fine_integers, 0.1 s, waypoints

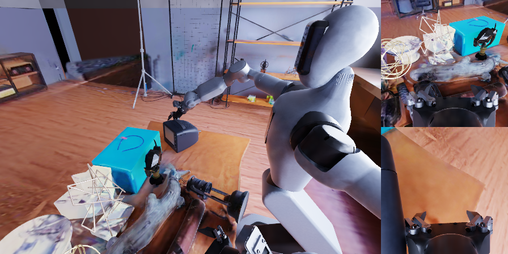R 736 -389 56, 60 -3 -80, 52 -74 43, 89. L 294 451 252, 75 -29 -59, -37 -93 0, 90. Camera 218 680 754, 26 -81 -52, -95 -31 1
73600,-38946,5627,25745,9787,8446,8913,29390,45139,25157,26177,-4992,13204,8980

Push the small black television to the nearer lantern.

66625,-31369,5756,25707,10851,8632,8960,29390,45139,25157,26177,-4992,13204,8980
